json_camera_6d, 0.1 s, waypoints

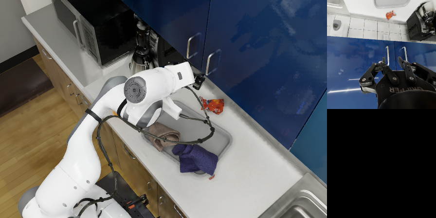R 106 -124 1227, 53 -22 82, -77 -53 36, 51. Camera 1658, 0 -56 -83
{"arm": {"position": [0.106, -0.124, 1.227], "rotation": [-0.355, 0.822, 0.446, -0.772, -0.527, 0.356], "gripper": 0.051}}

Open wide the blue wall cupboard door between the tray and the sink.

{"arm": {"position": [0.124, -0.133, 1.247], "rotation": [-0.352, 0.822, 0.447, -0.773, -0.525, 0.357], "gripper": 0.051}}
